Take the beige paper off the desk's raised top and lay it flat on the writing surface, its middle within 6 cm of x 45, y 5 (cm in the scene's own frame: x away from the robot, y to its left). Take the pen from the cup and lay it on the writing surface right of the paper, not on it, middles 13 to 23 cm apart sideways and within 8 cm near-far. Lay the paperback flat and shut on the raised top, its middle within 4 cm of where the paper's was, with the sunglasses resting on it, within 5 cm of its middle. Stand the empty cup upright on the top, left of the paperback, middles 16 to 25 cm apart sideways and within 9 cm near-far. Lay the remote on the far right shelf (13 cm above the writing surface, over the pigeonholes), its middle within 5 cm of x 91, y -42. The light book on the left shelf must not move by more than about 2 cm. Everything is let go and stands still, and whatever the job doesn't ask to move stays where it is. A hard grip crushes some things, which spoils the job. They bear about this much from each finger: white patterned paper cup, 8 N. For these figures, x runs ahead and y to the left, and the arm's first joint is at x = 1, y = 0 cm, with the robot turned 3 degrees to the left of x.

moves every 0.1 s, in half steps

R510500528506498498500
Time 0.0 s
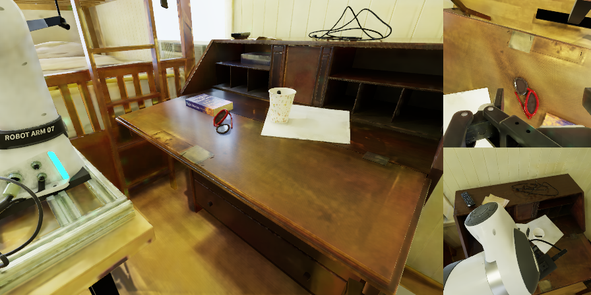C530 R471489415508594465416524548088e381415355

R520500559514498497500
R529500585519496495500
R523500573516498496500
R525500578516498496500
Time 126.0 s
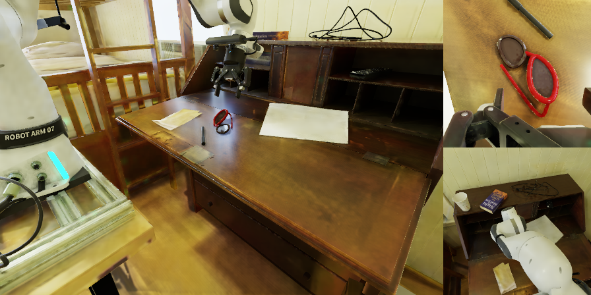C530 R501559436474585455421508560088e445442391

R493514511504504518500
R493516511506504517500
R494512513506504517500
R495506515507502514500
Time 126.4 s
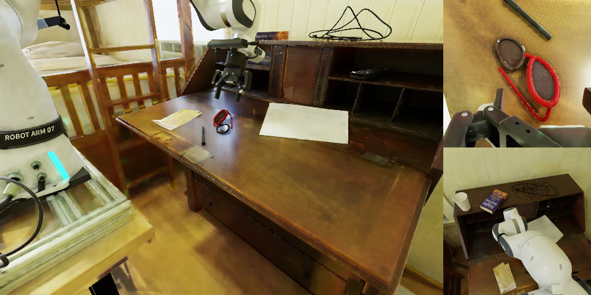C530 R500561435470584455422506562088e447444392

R495502517507502512500
R495500517507500512500
R494498517506500511500
R494498517506500511500
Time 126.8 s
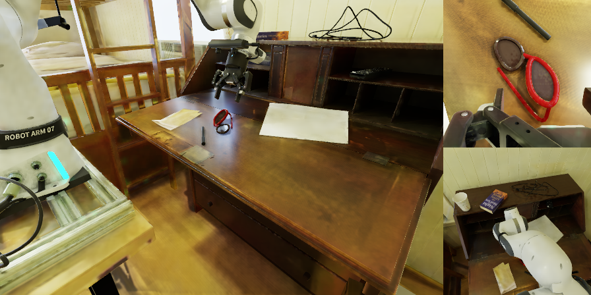C530 R500561435469584456422504563088e447444392

R497500516505500509500
R498502511505500507500
R498502507
R499502503
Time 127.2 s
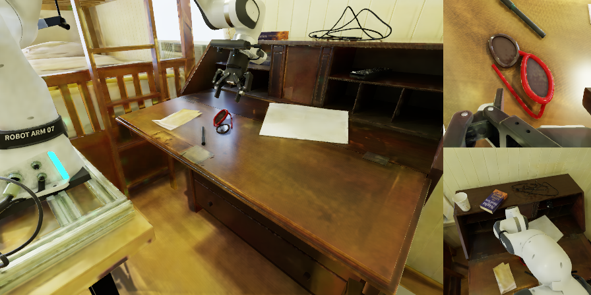C530 R500561437466584458422500563088e449446392

hold
hold
hold
hold
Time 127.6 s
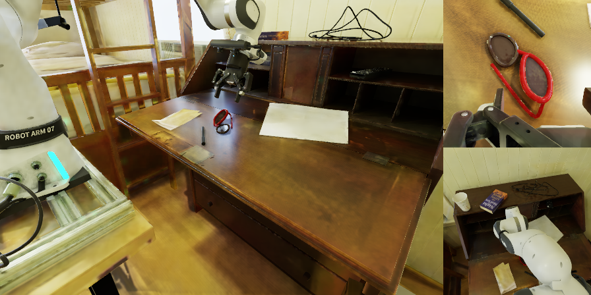C530 R500561437465584458422499563088e449446392

hold
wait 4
R490524489
R479552478
R475562473
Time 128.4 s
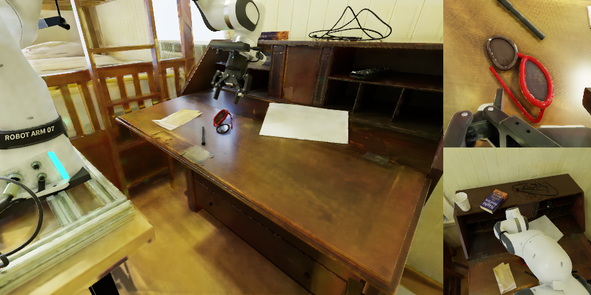C530 R498563436464583458422498563088e449446391

R477574472
R479576473
R488562479500498494500
R494546485499498492500
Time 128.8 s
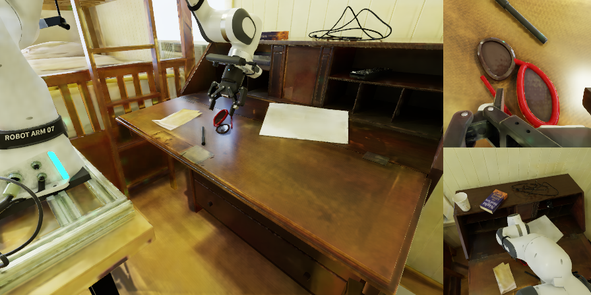C530 R494572432463583458422497563088e450447390

R501530491499500492500
R507518495501500491500
R509514497501500491500
R512512498501500491500
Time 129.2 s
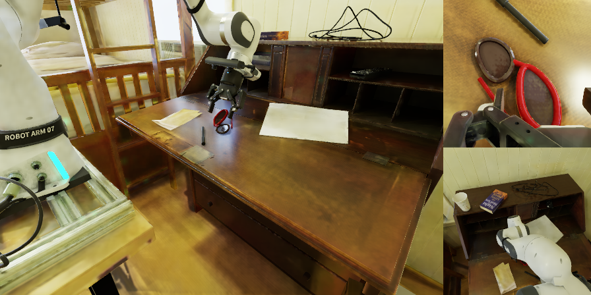C530 R493574432463583458422497563088e451447390

R509512497501500491460
R509512497499500492460
R505510496500500494460
R503506497499500496460
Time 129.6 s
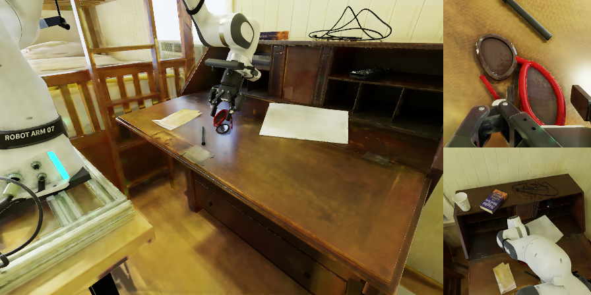C530 R494575432465584458422499563062e451447390

R503502497499500496460
R503498497499500498460
R502498499499500498460
R502498499499498498460
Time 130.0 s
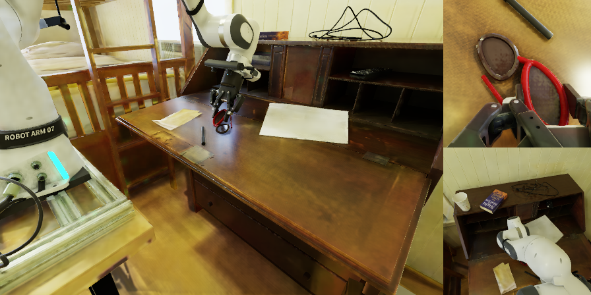C530 R494575431465584458422500563049e451447390

R502498499500498500460
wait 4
R500490500
R498480501
R498462501
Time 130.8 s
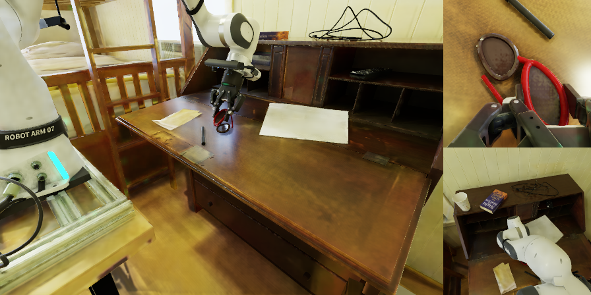C530 R495575431466584458422500563049e451447390

R497446499
R493424498
R489408498
R484424497
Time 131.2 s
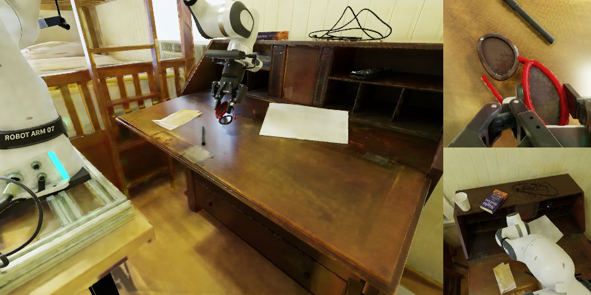C530 R497566431469585457421503562049e447443389

R480448499500502506490
R478472499501502508490
R478488498502502510490
R478494499502504510490
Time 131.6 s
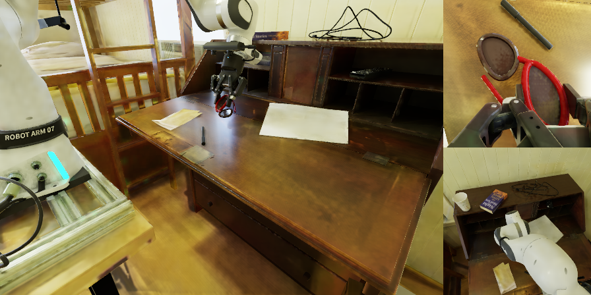C530 R497562431470585457421504561049e445440389

R481494501502504510490
R485492501501502508490
R492494503500502506490
R497496503
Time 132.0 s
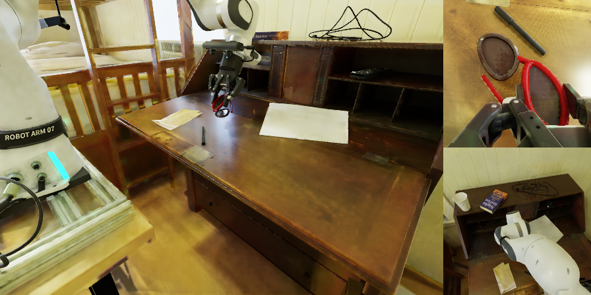C530 R494562431466584457422500562049e445440388

R501498504
R504500505
R506500504
R506500504
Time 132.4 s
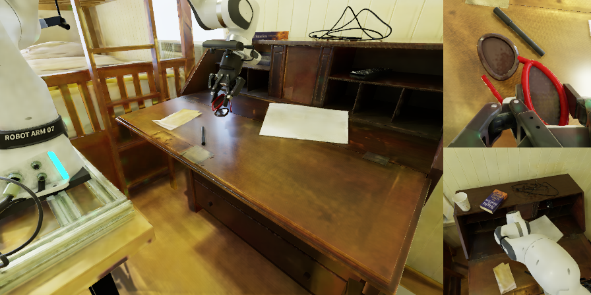C530 R494561431466584457422500563049e445440388

R503502503
R503504503
R501506502
R501506502
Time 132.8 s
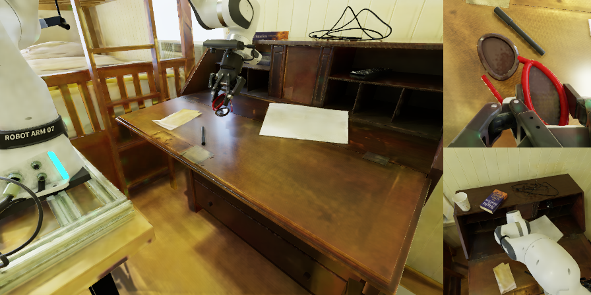C530 R494561431466584458422500563049e445440388

R501506502
hold
hold
hold
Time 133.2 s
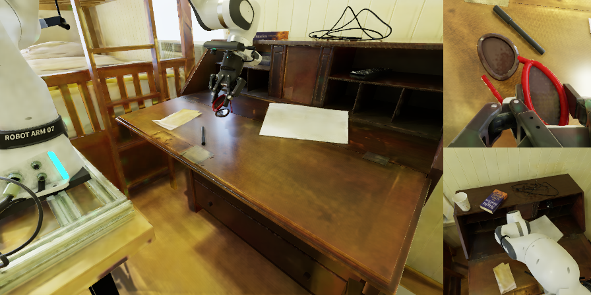C530 R495562431465584458422500563049e446441388

hold
hold
R507480512500482500490
R515462524500466500490
R525446533499452498490
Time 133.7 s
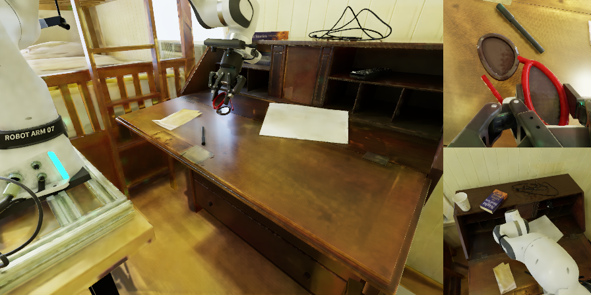C530 R495560433467584457419498559049e446441388

R532438539499446496490
R534436539499444496490
R535436536498444494490
R535434532496444495490
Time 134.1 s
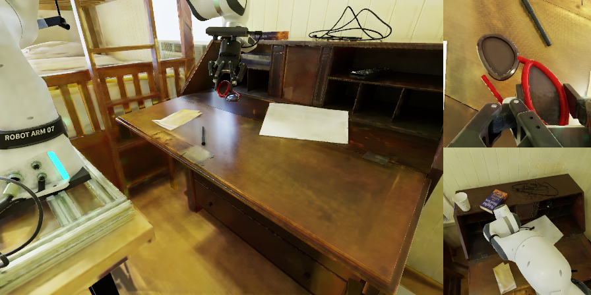C530 R499551441481584450405498532049e444440392

R535432530496442495490
R535430532497442497490
R535430532499442496490
R536428534498442494490
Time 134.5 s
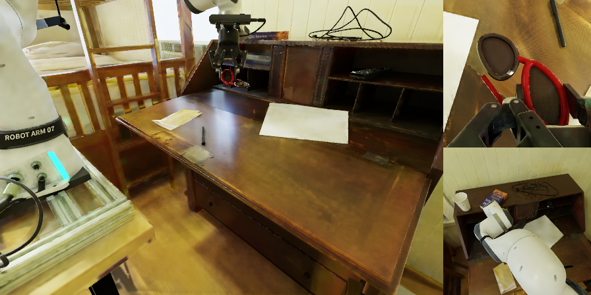C530 R503542447495585447400498505049e441439394

R537426535498442494490
R535426538498442494490
R537426542498442494490
R538426546498442494490
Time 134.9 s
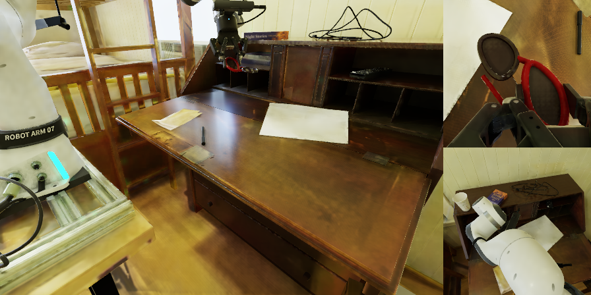C530 R508533454510585448403498477049e438437395

R539426547498442494490
R541426553498442494490
R542426557500440496490
R544426562502440495490
